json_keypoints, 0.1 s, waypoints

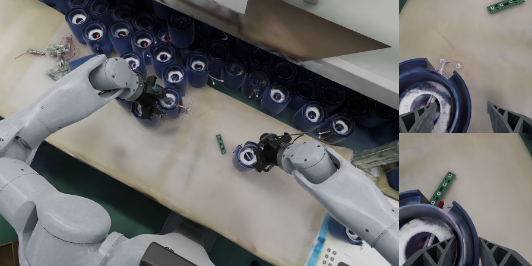R 392 -61 138, 16 47 -87, 95 -32 0, 17. L 382 265 120, 19 -46 -87, -93 -37 -1, 41. Camera 153 19 1008, 22 11 -97, 45 -89 0
{"right": {"points": [372.9, -117.9, 242.2, 374.9, -55.1, 138.3, 409.9, -67.1, 138.3]}, "left": {"points": [358.8, 320.4, 224.2, 353.7, 254.1, 119.8, 410.2, 276.6, 120.5]}}

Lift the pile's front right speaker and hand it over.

{"right": {"points": [394.0, -206.5, 242.3, 405.9, -146.9, 138.3, 424.7, -153.9, 138.4]}, "left": {"points": [362.9, 310.4, 205.9, 376.2, 250.7, 102.2, 394.8, 258.2, 102.2]}}
